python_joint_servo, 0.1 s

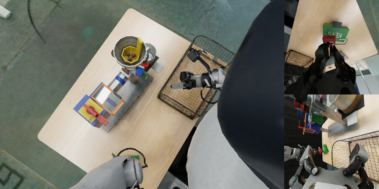R joints -134 -95 101 -117 -36 -23 30, 237 -169 201, 79 44 -43, -8 -61 -78, 121. L joints -13 -71 70 -114 153 -27 8, 215 208 135, 0 0 -100, 72 69 0, 7. Camera 220 101 1107, 11 -17 -98, -84 -54 0
right.servo_j([-2.338, -1.654, 1.763, -2.042, -0.634, -0.405, 0.531])
right.gripper.move(0.121)
left.servo_j([-0.220, -1.245, 1.223, -1.995, 2.672, -0.464, 0.136])
left.gripper.move(0.007)

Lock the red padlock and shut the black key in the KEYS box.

left.servo_j([-0.249, -1.236, 1.226, -2.021, 2.668, -0.467, 0.141])
left.gripper.move(0.000)
